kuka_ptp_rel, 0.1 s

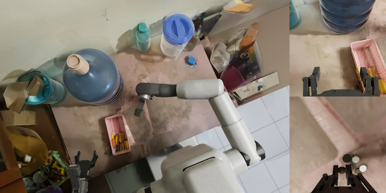R joints 90 -3 -116 -64 17 14 65, 423 44 32, 0 0 -100, 65 76 0, 14. L joints 75 32 -84 -127 -53 33 -52, 259 438 255, 76 -29 -59, -37 -93 -1, 72. Camera 302 96 1226, 10 -4 -99, -40 -92 -1

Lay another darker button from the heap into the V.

R: PTP_REL {A1 0.58, A2 1.78, A3 -0.17, A4 -2.79, A5 -0.06, A6 0.74, A7 -0.49}
R: GRIP(4.8)
